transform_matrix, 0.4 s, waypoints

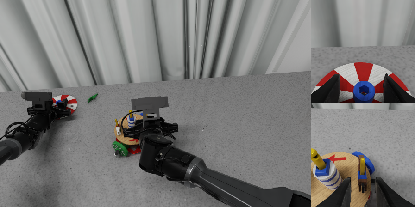R 396 -48 121, 78 5 -62, 5 -100 -3, 27. L 596 280 30, 93 -13 -34, -13 -99 0, 47. Camera 2 -30 654, 66 -7 -75, -10 -99 0
right matrix: 0.622 0.045 0.781 0.396 0.006 -0.999 0.053 -0.048 0.783 -0.028 -0.622 0.121; gripper: 0.027
left matrix: 0.339 -0.132 0.931 0.596 -0.040 -0.991 -0.126 0.280 0.940 0.005 -0.341 0.030; gripper: 0.047

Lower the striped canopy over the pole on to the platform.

left matrix: 0.339 -0.137 0.931 0.596 -0.043 -0.991 -0.130 0.278 0.940 0.003 -0.342 0.030; gripper: 0.041
